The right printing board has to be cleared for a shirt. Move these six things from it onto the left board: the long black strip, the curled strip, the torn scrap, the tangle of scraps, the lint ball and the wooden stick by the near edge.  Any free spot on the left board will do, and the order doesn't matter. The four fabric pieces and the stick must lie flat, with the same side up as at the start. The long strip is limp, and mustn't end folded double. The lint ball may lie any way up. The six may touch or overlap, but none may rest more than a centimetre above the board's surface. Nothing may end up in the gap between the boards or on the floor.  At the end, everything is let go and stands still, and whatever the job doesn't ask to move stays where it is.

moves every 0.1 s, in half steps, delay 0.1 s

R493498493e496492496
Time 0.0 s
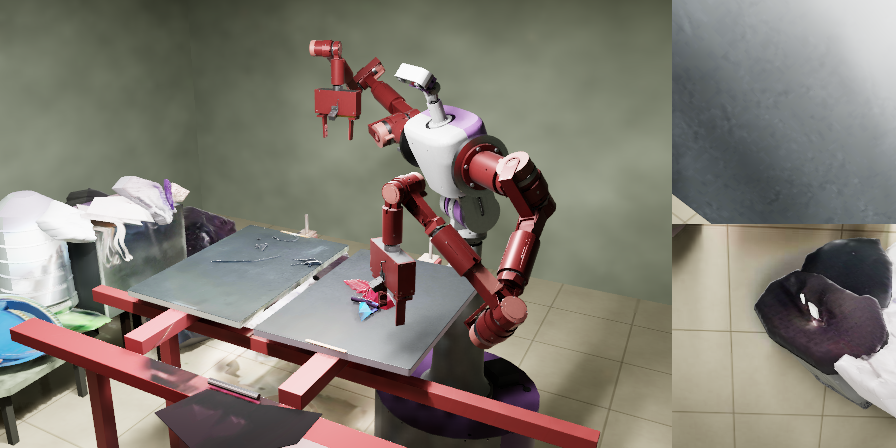C520 R500625821501600500411500546093e520588899 L531683600501600501466499594092e589665563

R472494474498500496500e484470485 L504502498
R443494449497498494500e467446466 L504502498
R415502424498498493500e446428443
R388518403500498494500e424418420
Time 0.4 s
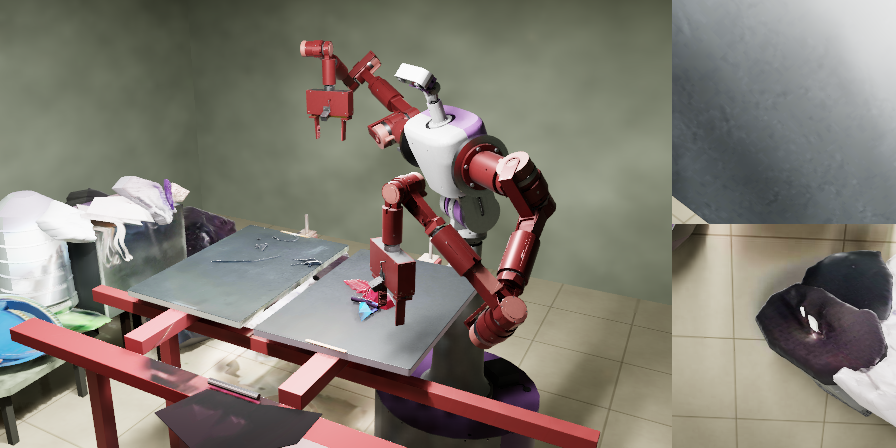C520 R491625813503600499411503545093e514581893 L531683600501600501466499594092e589665563

R367540385501496496500e405424396
R354570372500492497500e389440376
R352602362501488499500e382466357
R360630357504486501500e378494343
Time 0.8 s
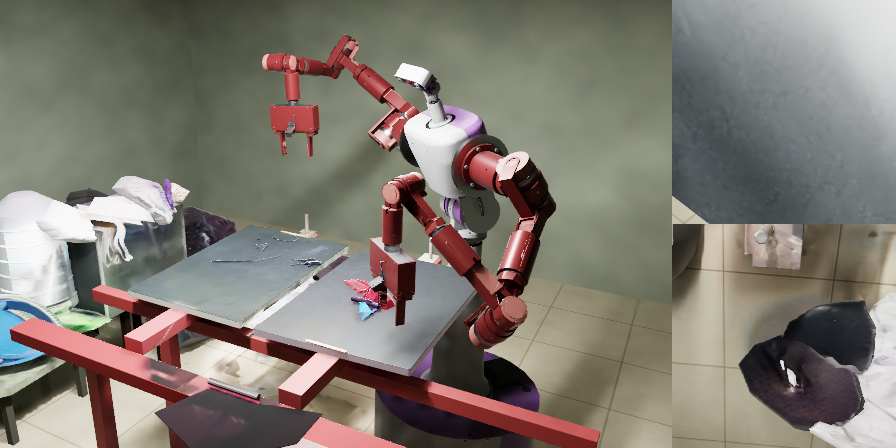C520 R457639784505600499409505541093e491568867 L531683600501600501466499594092e589665563

R377652356503482503500e385522339
R402660363502480504500e403544347
R429654375500480506500e421558362
R453636392499480504500e442560384
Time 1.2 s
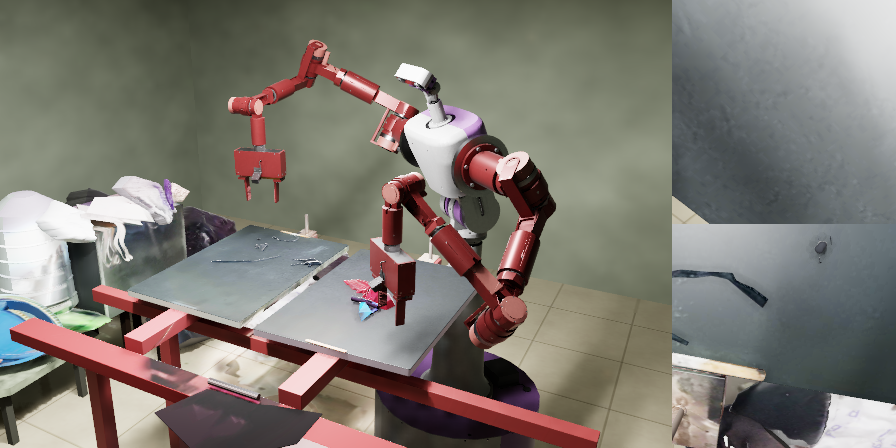C520 R436668759502600501404502529093e472572839 L531683600501600501466499594092e589665563

R472606419500484503500e462550412
R487562449499490501500e480532448
R498522479e492512482
R500500494
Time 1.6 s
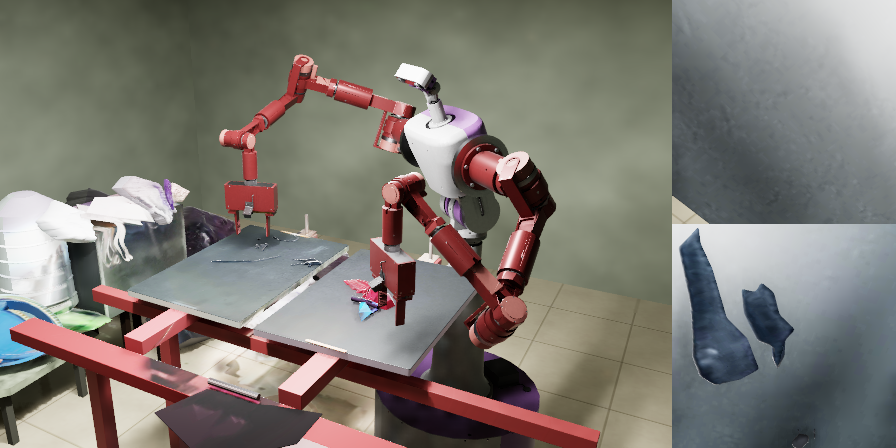C520 R431688745500600501402500520093e464581823 L531683600501600501466499594092e589665563

R500496497
R498498496
R498498496
R498496496
R498496496
R500498497
R498496496
R498496496
R500498497
R500498497
R498496496
R498496496
R500498494500500500466
R500500494500500500466
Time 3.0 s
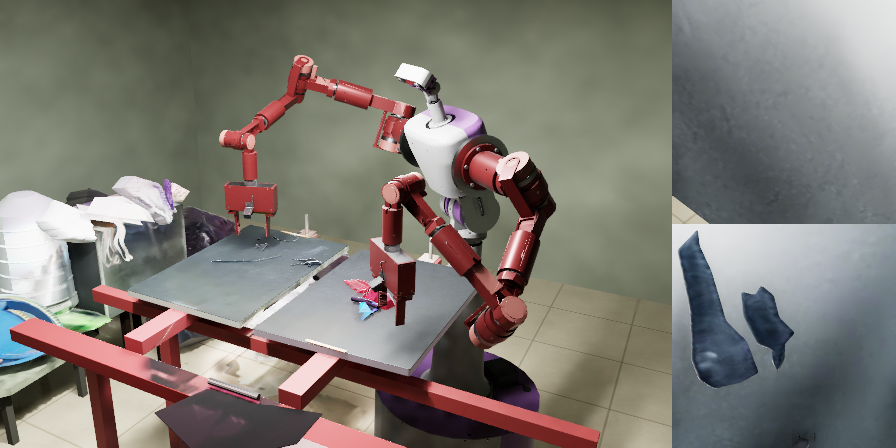C520 R431688745500600501402500520082e464581823 L531683600501600501466499594092e589665563

R497502494499500501488
R497502494
R498502496
R500502494
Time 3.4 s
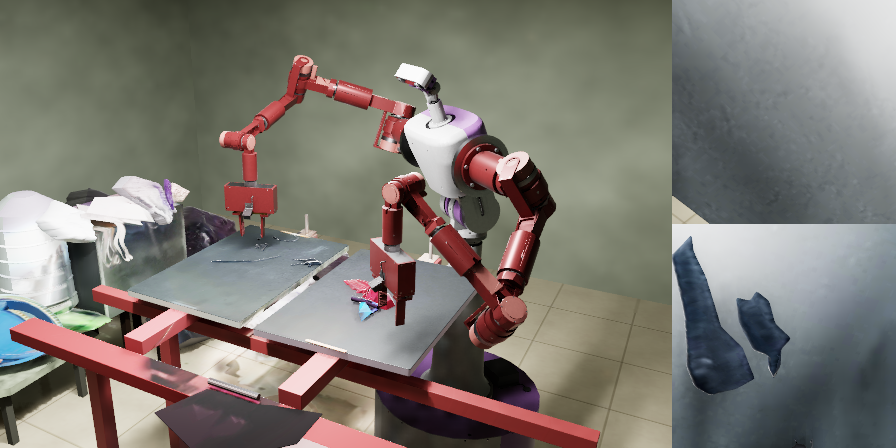C520 R430689745500600500402500520060e464582823 L531683600501600501466499594092e589665563

R500502494
R500500494
R498500496
R498500496
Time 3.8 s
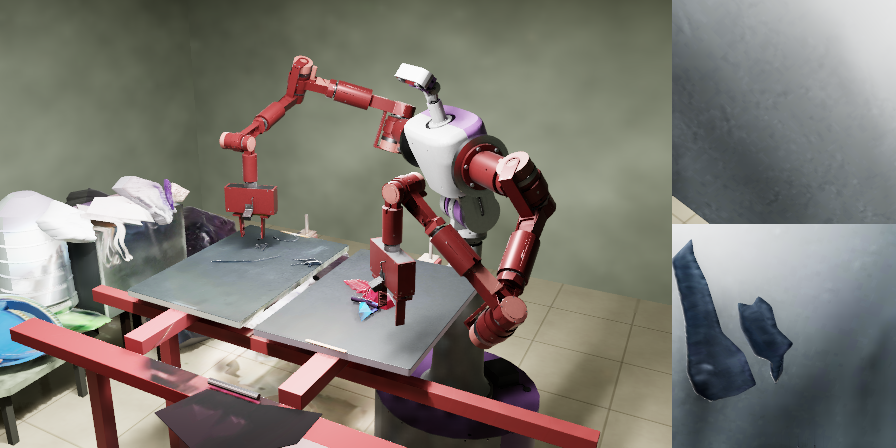C520 R430689744500600500402500520060e464582822 L531683600501600501466499594092e589665563

R498498496
R498496496
R498496496
hold
hold
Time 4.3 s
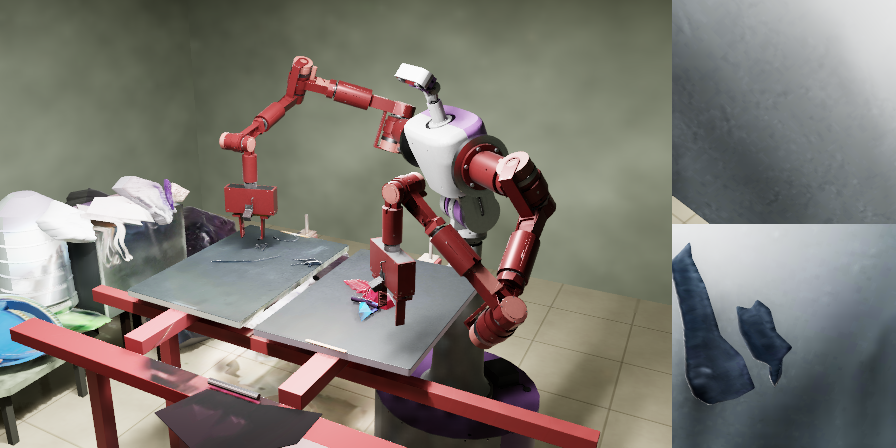C520 R430690744500600500402500520060e464582822 L531683600501600501466499594092e589665563

hold
R509508505
R514516511
R516518515501502499500
R516518515
R510512510500502500500
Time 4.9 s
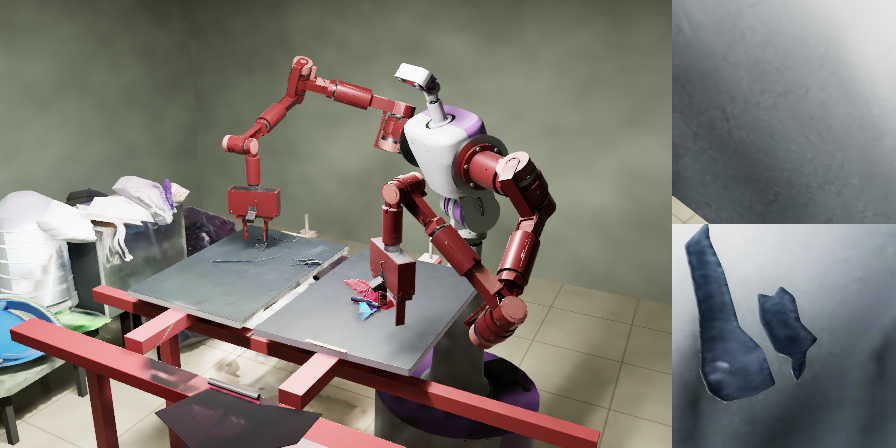C520 R434693746500600501402500521060e464582824 L531683600501600501466499594092e589665563

R507514507
R509518508
R509518508
R506516506
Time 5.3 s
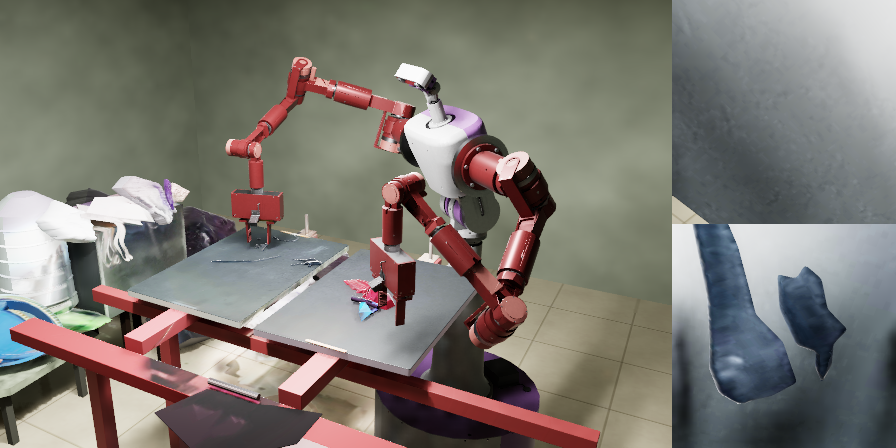C520 R435696748500600500402500521060e464583825 L531683600501600501466499594092e589665563

R504518504
R503514503
R501510501
R500508500
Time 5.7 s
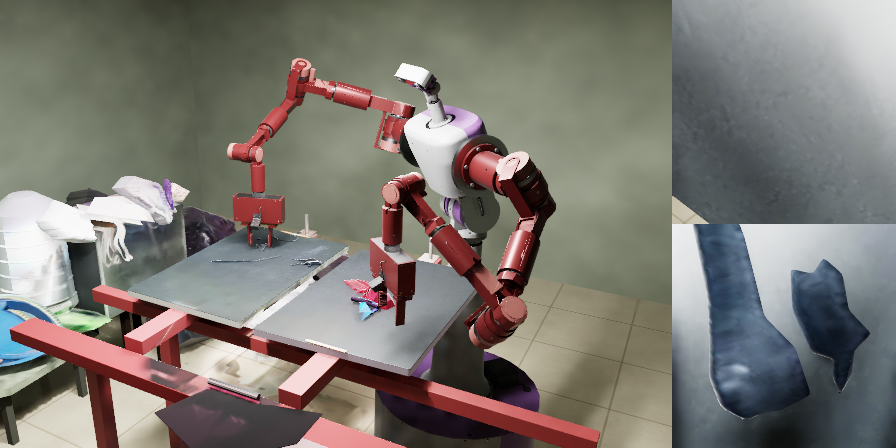C520 R436699748500600500402500521060e463584826 L531683600501600501466499594092e589665563

R500506500500500500460
R500502500500500500460
R500500500500500500460
R500500500500500500460
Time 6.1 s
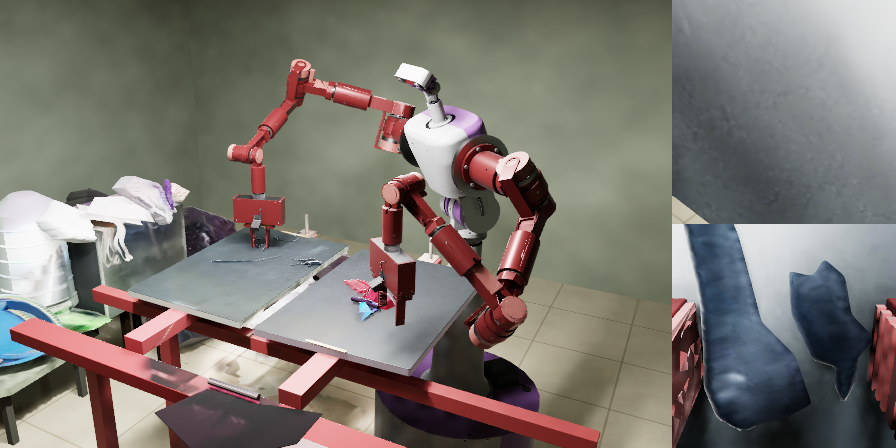C520 R436700748500600500402500521042e463585825 L531683600501600501466499594092e589665563

R500500500500502500460
R500488500
R500476500
R500472500
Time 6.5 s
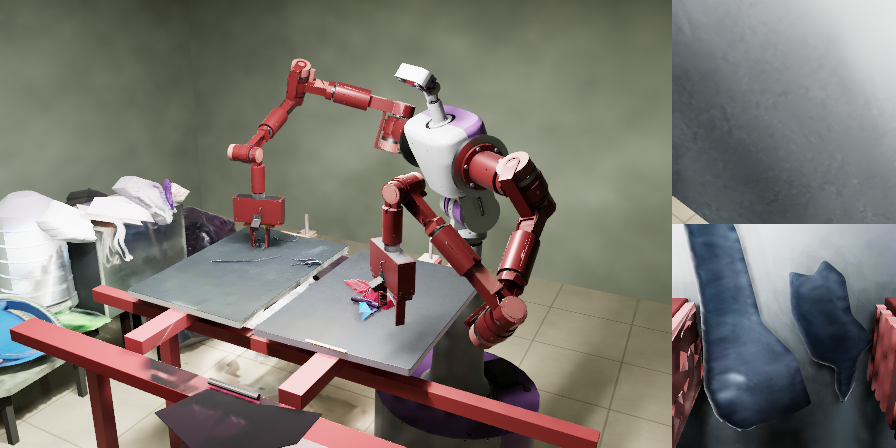C520 R436698749500600501402500522042e464584826 L531683600501600501466499594092e589665563

R500472500
R500472500
R500484500
hold
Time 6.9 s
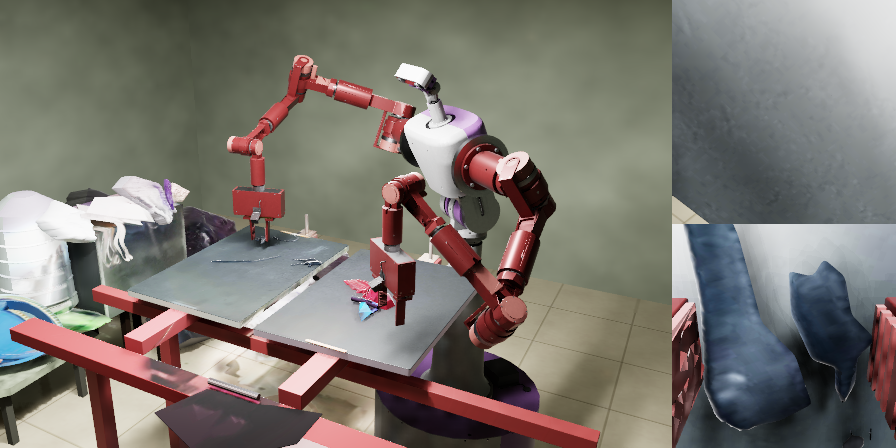C520 R436693749500600501403500522042e464581826 L531683600501600501466499594092e589665563

hold
hold
R512498484500498500490e500498492
R542490444499494501490e499490466
R588482396494488503490e502480433
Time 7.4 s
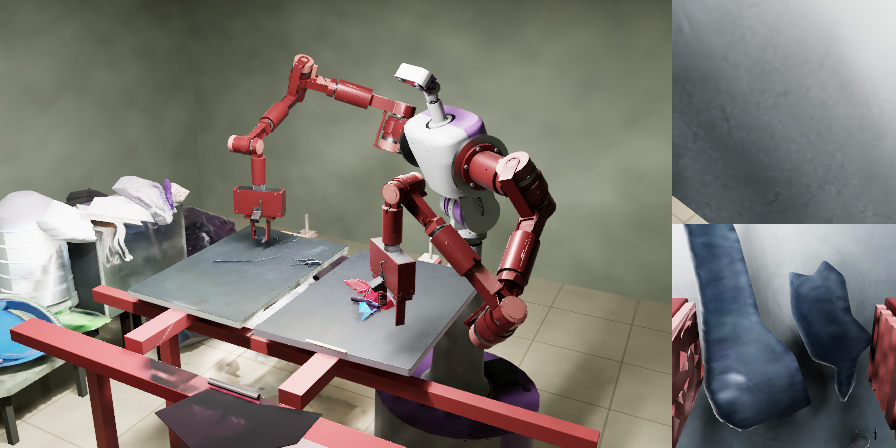C520 R438692746500600501402500521042e465580824 L531683600501600501466499594092e589665563

R636476365494484503490e509472404
R680478357496480504490e519468381
R717486367497478503490e532466365
R743496397499476501490e546466359
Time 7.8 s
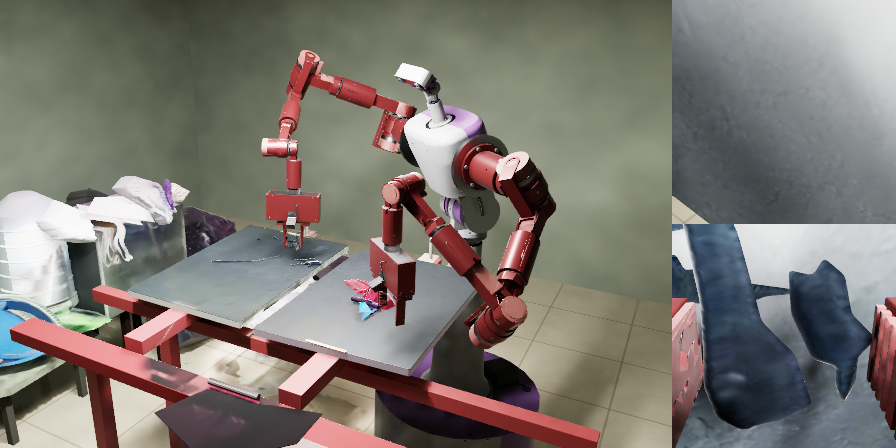C520 R477688714498600496400498508042e469574799 L531683600501600501466499594092e589665563

R753506434500476500490e560470361
R745516474503476497490e567476371
R718522508504478498490e569484386
R679524529506482500490e567490406
